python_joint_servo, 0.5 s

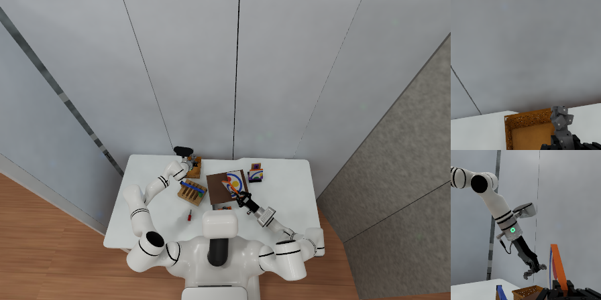R joints 20 94 -168 -56 -134 69 177, 359 -65 202, 63 77 11, 77 -64 5, 11. L joints -51 -88 126 70 -39 -52 -47, 560 199 164, 63 -4 -77, -12 -99 -4, 20. Camera -158 -34 1384, 55 3 -83, 4 -100 -1
right.servo_j([0.343, 1.645, -2.928, -0.973, -2.347, 1.205, 3.096])
right.gripper.move(0.011)
left.servo_j([-0.888, -1.537, 2.205, 1.227, -0.687, -0.916, -0.817])
left.gripper.move(0.020)

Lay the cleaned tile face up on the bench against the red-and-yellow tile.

right.servo_j([0.295, 1.680, -3.003, -1.036, -2.219, 1.166, 3.965])
right.gripper.move(0.000)
left.servo_j([-0.927, -1.825, 2.189, 0.656, -0.462, -0.615, -0.999])
left.gripper.move(0.000)
